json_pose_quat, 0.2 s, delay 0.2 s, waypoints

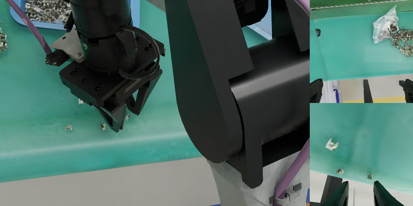R 300 -136 23, -34 -28 -90, 65 -76 -1, 27. L 275 277 316, 49 1 -87, 2 -100 -1, 90. Camera 3 3 714, 40 -23 -89, -9 -97 21
{"right": {"position": [0.300, -0.136, 0.023], "rotation": [0.073, 0.914, 0.337, -0.212], "gripper": 0.027}, "left": {"position": [0.275, 0.277, 0.316], "rotation": [0.005, -0.967, -0.008, -0.255], "gripper": 0.090}}

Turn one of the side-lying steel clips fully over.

{"right": {"position": [0.300, -0.081, 0.038], "rotation": [0.010, 0.984, 0.067, -0.163]}, "left": {"position": [0.274, 0.277, 0.316]}}
